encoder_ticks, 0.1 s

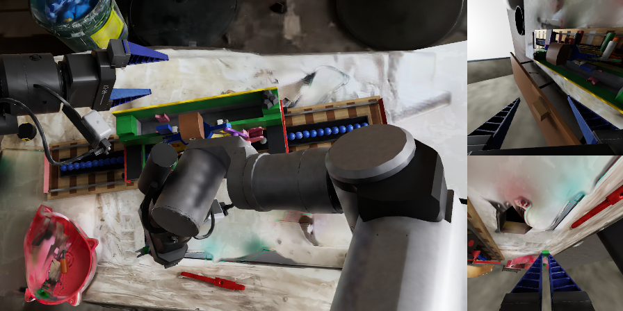R joints -62 -27 90 -88 -79 38 45, 189 88 59, -21 45 -87, -91 -42 0, 13. L joints -39 47 -38 -85 -82 -42 59, 460 52 206, 26 -77 -58, -19 55 -81, 102. Camera 142 -205 855, 26 17 -95, 3 -99 -17
1344,1738,3076,1043,1151,2478,2559,13,1608,2580,1614,1082,1113,1565,2714,102

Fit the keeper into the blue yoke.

1282,1706,3086,954,1214,2532,2602,0,1608,2580,1614,1082,1113,1565,2714,103
